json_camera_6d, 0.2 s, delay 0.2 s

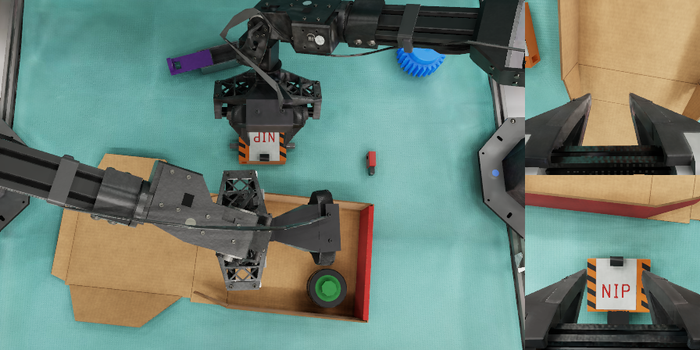R 7 -56 726, -1 67 74, -100 0 -1, 51. L -29 77 682, -1 8 100, 3 100 -8, 35. Camera 786, 2 -22 -98
{"right": {"position": [0.007, -0.056, 0.726], "rotation": [0.008, 0.741, -0.672, -1.000, -0.001, -0.013], "gripper": 0.051}, "left": {"position": [-0.029, 0.077, 0.682], "rotation": [0.999, -0.033, 0.012, 0.034, 0.996, -0.083], "gripper": 0.035}}

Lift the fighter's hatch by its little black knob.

{"right": {"position": [0.007, -0.055, 0.726], "rotation": [0.008, 0.741, -0.672, -1.000, -0.001, -0.012], "gripper": 0.052}, "left": {"position": [-0.003, 0.087, 0.682], "rotation": [1.000, -0.022, 0.007, 0.022, 0.996, -0.085], "gripper": 0.036}}
